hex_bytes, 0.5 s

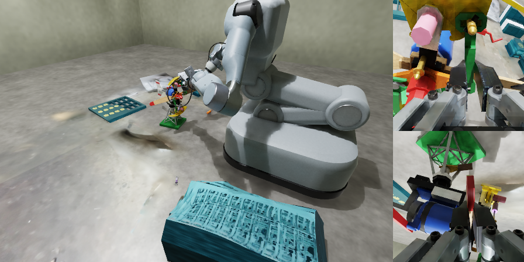R -9 504 1312, -60 76 -23, 53 17 -83, 5. L -81 459 1232, -38 42 82, 76 -37 54, 10. Camera 770, 0 54 84, 100 -1 0

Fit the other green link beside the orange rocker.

800800800800800800FFF80B7E880B8157FF87FFFF
